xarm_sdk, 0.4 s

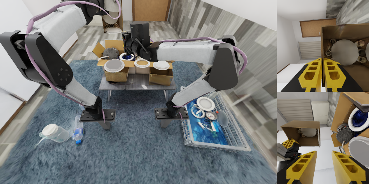R 313 53 562, 87 47 -14, -14 -4 -99, 36. L 427 139 718, 97 -23 2, 2 4 -100, 3. Camera -248 -3 799, 61 -3 -79, -3 -100 2
right.set_servo_cartesian([313.0, 53.1, 562.3, -98.3, 1.5, -62.0])
right.set_gripper_position(324)
left.set_servo_cartesian([427.4, 138.8, 717.6, -89.1, 2.3, -103.0])
left.set_gripper_position(31)

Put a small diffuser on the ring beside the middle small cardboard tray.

right.set_servo_cartesian([337.4, 93.8, 580.1, -94.5, 0.8, -57.8])
right.set_gripper_position(320)
left.set_servo_cartesian([427.5, 138.8, 717.6, -89.3, 2.3, -103.0])
left.set_gripper_position(0)
